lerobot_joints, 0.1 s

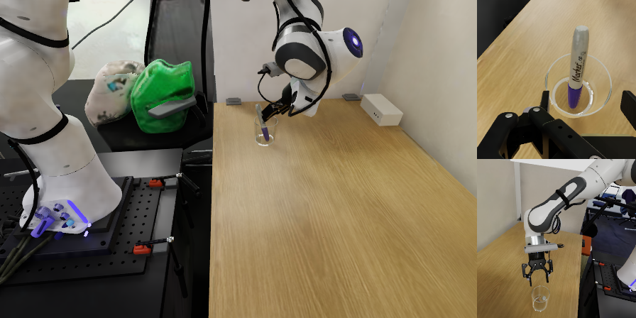R joints -1 31 16 -111 34 122 48, 514 256 122, -33 54 -77, 86 52 0, 75. Camera 338 -456 529, 7 77 -63, 100 -9 -1
{"j1.pos": -1.0, "j2.pos": 30.8, "j3.pos": 15.6, "j4.pos": -111.2, "j5.pos": 34.5, "j6.pos": 122.4, "j7.pos": 47.6, "grip.pos": 85}

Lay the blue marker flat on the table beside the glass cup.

{"j1.pos": 1.7, "j2.pos": 26.7, "j3.pos": 18.4, "j4.pos": -117.4, "j5.pos": 38.9, "j6.pos": 128.5, "j7.pos": 50.8, "grip.pos": 62}
